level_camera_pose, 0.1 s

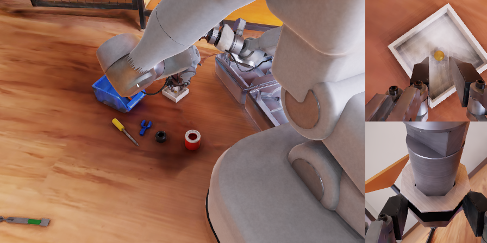R -21 559 944, -94 -34 7, -19 68 71, 52. L -27 842 906, -11 89 44, 97 0 24, 22. Camera 867, 0 75 66, 100 0 0
R495640486406466507481568571052 L493711476489589544597500524022

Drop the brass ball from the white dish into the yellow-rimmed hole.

R495640486406466507481568571011 L493712477489589544597500524022
